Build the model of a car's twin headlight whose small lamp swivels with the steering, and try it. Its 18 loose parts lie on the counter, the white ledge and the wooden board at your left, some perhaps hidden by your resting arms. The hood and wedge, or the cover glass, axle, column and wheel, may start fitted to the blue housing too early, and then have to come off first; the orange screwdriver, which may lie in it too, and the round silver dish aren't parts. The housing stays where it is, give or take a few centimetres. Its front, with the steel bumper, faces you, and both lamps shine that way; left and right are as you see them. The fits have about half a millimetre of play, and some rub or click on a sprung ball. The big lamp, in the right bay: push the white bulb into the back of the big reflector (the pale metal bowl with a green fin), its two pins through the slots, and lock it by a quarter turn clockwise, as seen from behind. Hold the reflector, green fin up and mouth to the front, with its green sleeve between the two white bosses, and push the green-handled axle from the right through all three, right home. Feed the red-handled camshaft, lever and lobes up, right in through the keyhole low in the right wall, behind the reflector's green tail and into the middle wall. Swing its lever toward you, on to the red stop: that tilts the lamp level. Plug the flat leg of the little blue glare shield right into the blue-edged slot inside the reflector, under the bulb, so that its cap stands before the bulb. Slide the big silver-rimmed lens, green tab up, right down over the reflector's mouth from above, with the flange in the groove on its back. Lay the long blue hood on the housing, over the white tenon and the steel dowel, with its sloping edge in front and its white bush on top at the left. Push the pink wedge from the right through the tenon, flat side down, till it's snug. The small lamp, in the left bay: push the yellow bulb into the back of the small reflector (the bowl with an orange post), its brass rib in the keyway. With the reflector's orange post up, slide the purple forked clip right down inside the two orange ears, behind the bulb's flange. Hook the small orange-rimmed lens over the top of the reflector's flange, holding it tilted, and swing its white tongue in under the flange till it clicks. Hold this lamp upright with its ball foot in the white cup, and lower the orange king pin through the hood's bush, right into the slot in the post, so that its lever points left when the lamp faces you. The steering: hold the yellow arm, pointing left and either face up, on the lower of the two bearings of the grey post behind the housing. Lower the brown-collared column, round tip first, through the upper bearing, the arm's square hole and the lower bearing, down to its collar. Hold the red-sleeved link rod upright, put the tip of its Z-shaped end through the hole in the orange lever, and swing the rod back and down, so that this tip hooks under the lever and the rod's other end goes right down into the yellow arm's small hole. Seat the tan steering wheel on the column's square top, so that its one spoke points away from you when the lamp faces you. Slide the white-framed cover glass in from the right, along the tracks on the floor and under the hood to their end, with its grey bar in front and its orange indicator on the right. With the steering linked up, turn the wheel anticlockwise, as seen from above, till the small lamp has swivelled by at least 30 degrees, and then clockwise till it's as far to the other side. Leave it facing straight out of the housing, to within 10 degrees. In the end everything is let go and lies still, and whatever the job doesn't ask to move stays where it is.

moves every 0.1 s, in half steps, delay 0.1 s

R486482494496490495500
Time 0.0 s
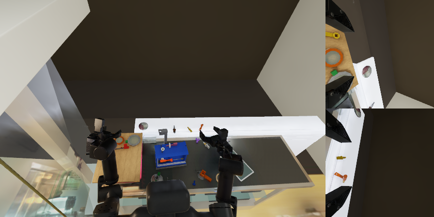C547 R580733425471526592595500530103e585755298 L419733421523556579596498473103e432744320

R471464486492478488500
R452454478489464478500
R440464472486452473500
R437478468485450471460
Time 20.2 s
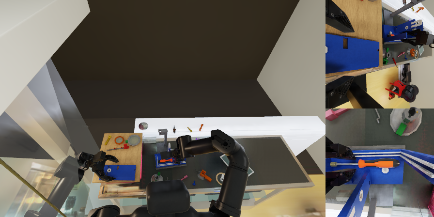C547 R528784388494596526487474596024e581662341 L434759355571570500499500400103e376715270

R501506502
R499504502
R498502501501500502476
R500502500501500502476
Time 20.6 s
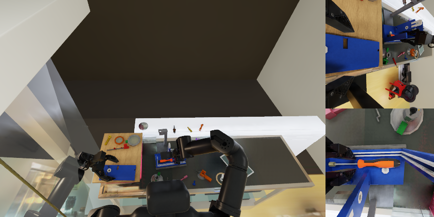C547 R528786389493596526487474596020e580663342 L434759355571570500499500400103e376715270

R502502499500500500484
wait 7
R500496500
R498490501
R498482499
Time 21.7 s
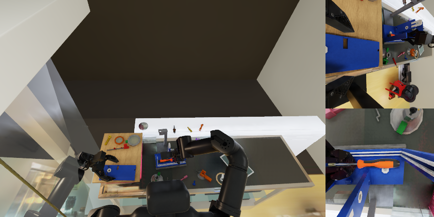C547 R528786389493596526487474596004e581662342 L434759355571570500499500400103e376715270

R494476502
R496472493500510500496
R500470485500518500496
R497468484502518501496
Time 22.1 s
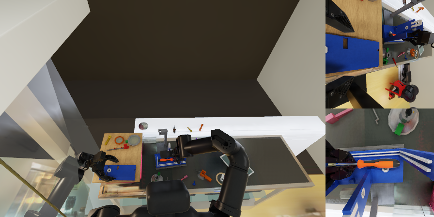C547 R528782387495597525492475596004e581660341 L434759355571570500499500400103e376715270

R500468485502520501496
R509470481502518501496
R517470479502514501496
R522472475500512500496
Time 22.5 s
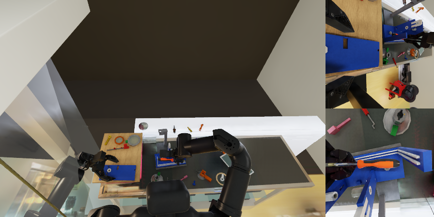C547 R530776382499597526506474596004e582657339 L434759355571570500499500400103e376715270

R521470477502514499496
R519476480502508501496
R516482485
R515488487
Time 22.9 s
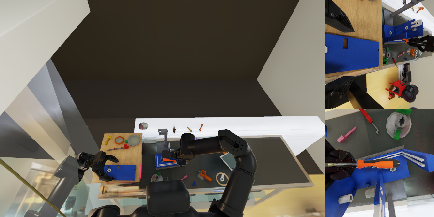C547 R534772377500597526513474596004e586655336 L434759355571570500499500400103e376715270

R509492495
R509494495
R510494493
R510492493
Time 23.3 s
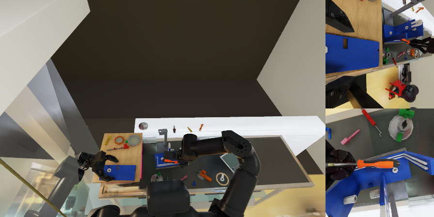C547 R536771375500596526513474596004e589654334 L434759355571570500499500400103e376715270

R510492493
R510492491
R507494494
R502496501
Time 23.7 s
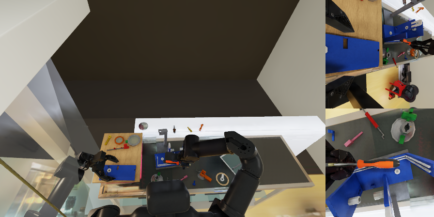C547 R538770373500596526512474596004e592653333 L434759355571570500499500400103e376715270

hold
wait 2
R530496496500500508496
R559496489502498514496
R596496479502502522496
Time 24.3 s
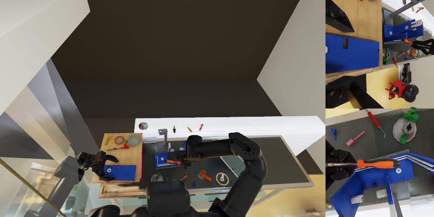C547 R542769373497596527512473596004e599655328 L434759355571570500499500400103e376715270

R614494475501504527496
R624494475503510526496
R617492481504512522496
R563494486503508518496
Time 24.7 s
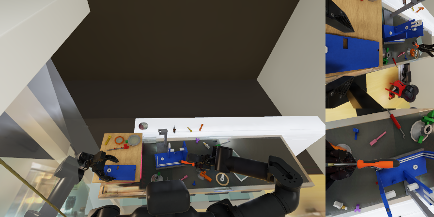C547 R567769370484594529518474595004e627670301 L434759355571570500499500400103e376715270

R513492502506504519496
R540492501506508513496
R588500489504518515496e481648370
R625514480500526515496
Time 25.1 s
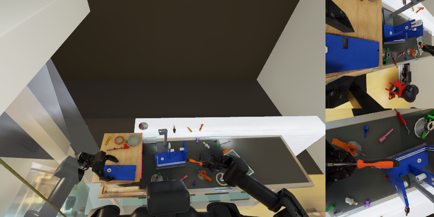C547 R578766370477591534524472593004e633702278 L434759355571570500499500400103e376715270

R639516491501528510496
R634514503499528504496
R632516510498530501496
R628514517497532497496
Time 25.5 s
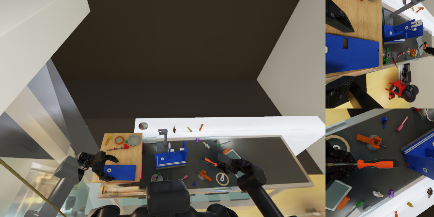C547 R604769369478590538542474587004e630714261 L434759355571570500499500400103e376715270

R626518518496532495496
R622516527495532491496
R619518530493532490496
R614520534490532486496
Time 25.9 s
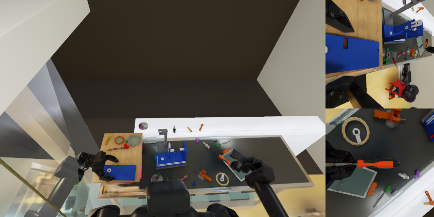C547 R630773373491592538560474575004e631712265 L434759355571570500499500400103e376715270

R612522536489532484496
R609520539487530485496
R578518538488522489496
R576502524492518486496e498478559
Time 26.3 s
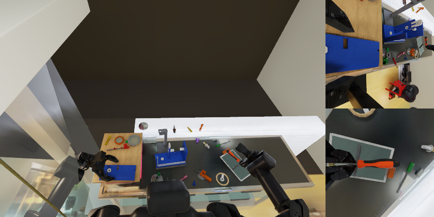C547 R649780380506595530573475563004e633703279 L434759355571570500499500400103e376715270

R591502519491522484496e483548551
R550504529496518493496
R553506547493520492496
R565510544493522490496
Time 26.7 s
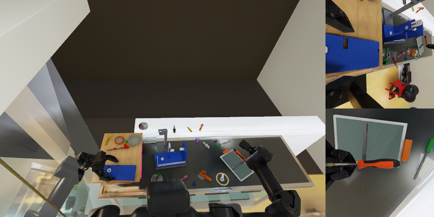C547 R666782382520596521578472555004e631706291 L434759355571570500499500400103e376715270

R553514541493522492496
R528520525496512495496
R504532513
R499530504
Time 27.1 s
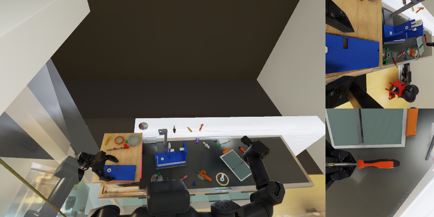C547 R675786388527595514583469547004e624713304 L434759355571570500499500400103e376715270

R500522500
R500514500
R499508498
R500504500
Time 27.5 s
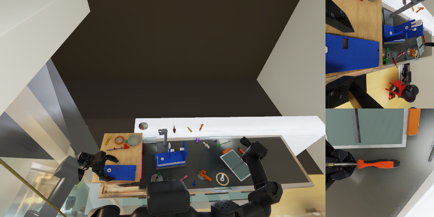C547 R675790388527595514583470547004e623715305 L434759355571570500499500400103e376715270

hold
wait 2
R500502500500500500514
R500502500500500500514
R495480497500500500511
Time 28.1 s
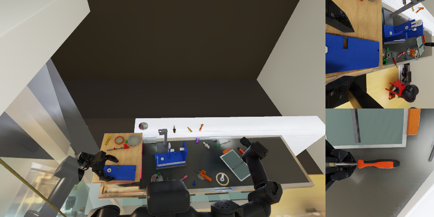C547 R674790388527595514583470547009e623715305 L434759355571570500499500400103e376715270

R490460493500500500505
R490448493
R490450493
R462462492501492504500
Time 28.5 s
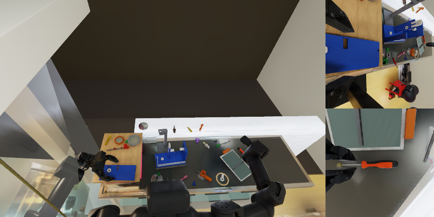C547 R672783387527595514583470547016e625712302 L434759355571570500499500400103e376715270

R437474489500486506500
R405478482499478511500
R381476478499474513500
R378472475499472511500
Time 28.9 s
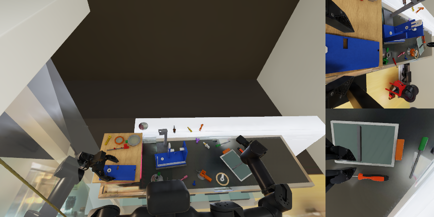C547 R656778384518597517579476556017e629708296 L434759355571570500499500400103e376715270

R374474476498470513500
R376474475497470511500
R376476475499470511500
R374478476499470511539
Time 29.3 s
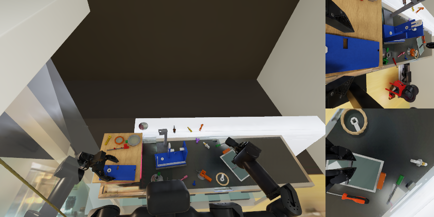C547 R630773380505598518568484572017e632702290 L434759355571570500499500400103e376715270

R377480477499470511539
R371482477499468511529
R371484477499468511511
R367488478499466511500
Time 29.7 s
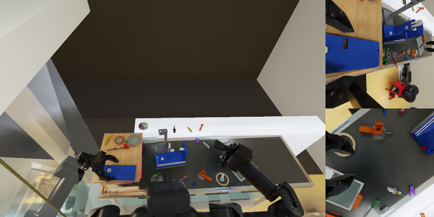C547 R604769375493598516552489585053e632701289 L434759355571570500499500400103e376715270

R367490478499466511500
R364492477499466511500
R367492478498468509500
R367496478498466507500
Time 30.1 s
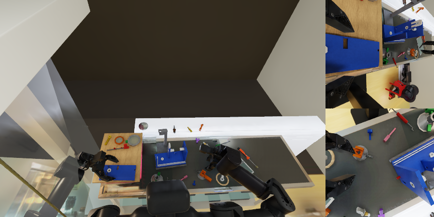C547 R578768370483598512531494595054e629708295 L434759355571570500499500400103e376715270

R365498479498466509500
R364500477498466507500
R367502478497464505500
R366506476499464504500
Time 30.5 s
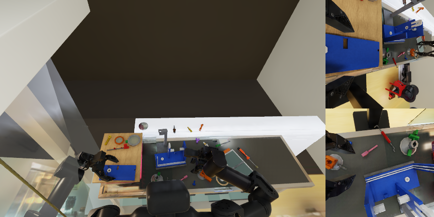C547 R551769366476597505508497600054e621716308 L434759355571570500499500400103e376715270

R371508477499466504500
R370512475497464503500
R371512477496464501500
R371514477498466499500
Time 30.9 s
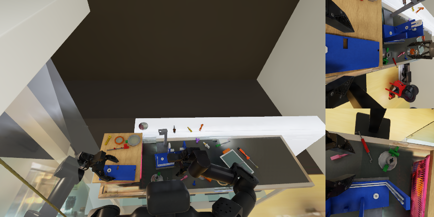C547 R524771361473596497483499599054e607721322 L434759355571570500499500400103e376715270

R373514478499466498500e404492571
R394512481498470499500e419486557
R416508491499476498500
R455504496501488498500
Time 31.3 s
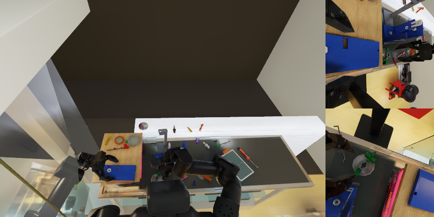C547 R500775356476596489462501592054e590721334 L434759355571570500499500400103e376715270

R487500498
hold
hold
hold
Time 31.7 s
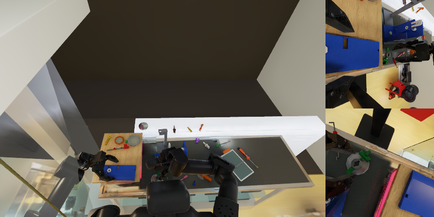C547 R496775356477597489458501591054e586721336 L434759355571570500499500400103e376715270

R498516499
R494532495
R495536491
R496522493
R495518497
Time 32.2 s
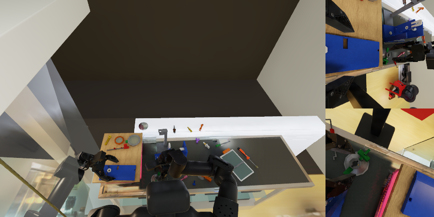C547 R496780355477597489459501591054e585723336 L434759355571570500499500400103e376715270

R495518497
R496520495
R494518495
R497510497
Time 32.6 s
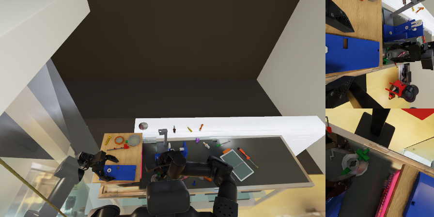C547 R495783355477597489459500591054e585724335 L434759355571570500499500400103e376715270

R497510497
R496514499
R497514497
R499508496
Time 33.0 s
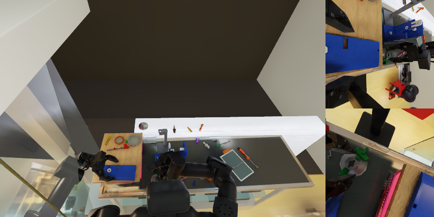C547 R494785355477597489459501591054e584725334 L434759355571570500499500400103e376715270

R498504499
R498502501500500500460
R498502499500500500460
R499502498500500500460
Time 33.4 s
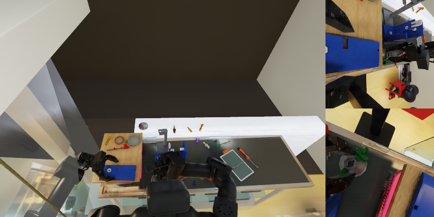C547 R494785355477597489459501591038e584726334 L434759355571570500499500400103e376715270

R500502500500500500469
R500502500500500500469
R500502500500500500469
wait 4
R500478500 L509478504492494488460
